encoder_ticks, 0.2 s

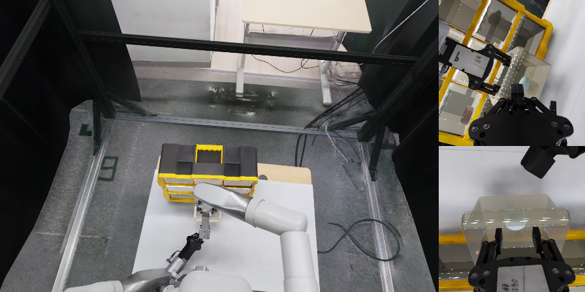R joints 83 -5 -111 -63 -11 -23 64, 415 79 97, 6 1 -100, -8 100 1, 42. L joints -7 48 81 -94 25 6 55, 321 88 97, 86 -51 3, -22 -43 -88, 0. Camera 56 15 1346, 48 3 -87, 10 -99 2
2991,1995,780,1331,1926,1788,2772,42,1969,2590,2975,982,2333,2112,2676,0

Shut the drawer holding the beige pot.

3030,2014,803,1289,1958,1794,2809,42,1969,2590,2975,982,2333,2112,2676,1
